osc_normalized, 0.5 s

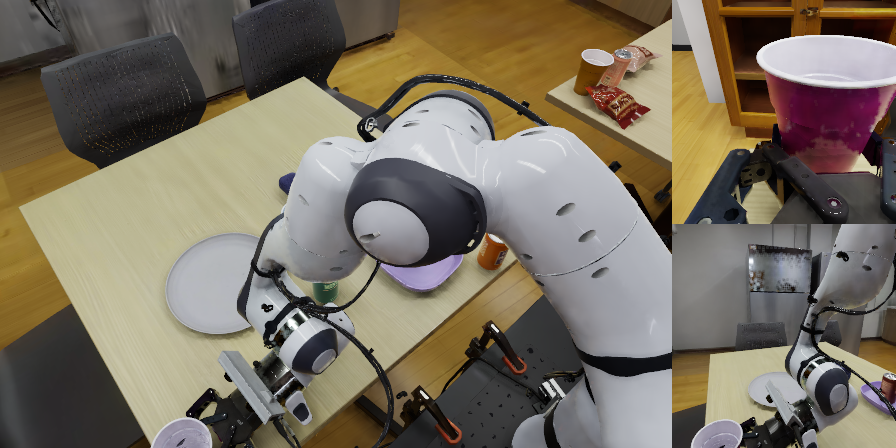R 389 435 59, 1 97 -25, 100 0 1, 68. Camera 79 390 907, 48 -42 -77, -66 -75 0

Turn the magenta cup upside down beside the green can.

[0.027, -0.077, 0.109, -0.127, -0.013, -0.001, -0.56]
